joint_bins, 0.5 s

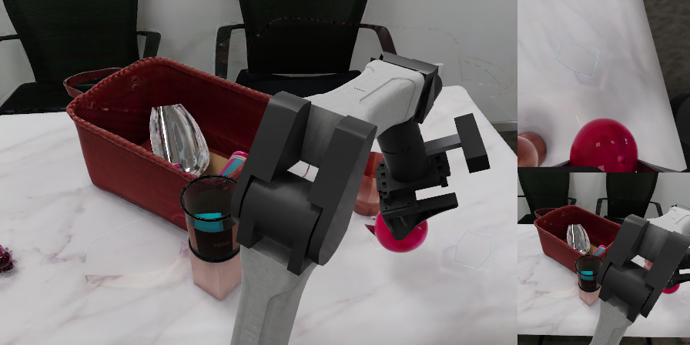R joints -60 107 94 -65 23 61, 343 165 121, 36 -24 -90, -54 -84 1, 69. Camera -64 -199 675, 31 67 -68, 91 -43 0

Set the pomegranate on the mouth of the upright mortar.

135 153 186 121 95 36 96
